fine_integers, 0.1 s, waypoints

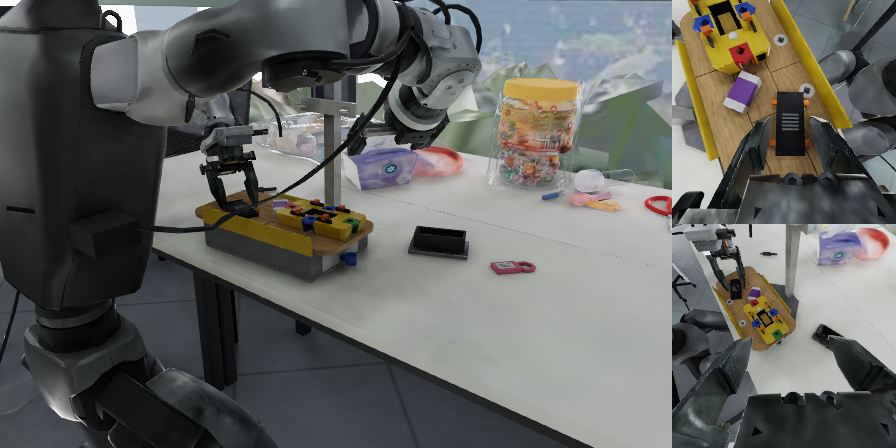R 261 -225 186, 35 65 -68, 88 -48 0, 83. L 225 18 63, -23 -60 -76, -94 33 2, 42. Camera -289 -607 359, 71 59 -38, 64 -77 0
26086,-22541,18557,-21909,-13017,-9609,8270,22530,1817,6263,14553,-20462,5129,4213

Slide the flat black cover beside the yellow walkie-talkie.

26149,-22554,18599,-21920,-13010,-9629,8390,22527,1721,6446,14475,-20498,5181,4390
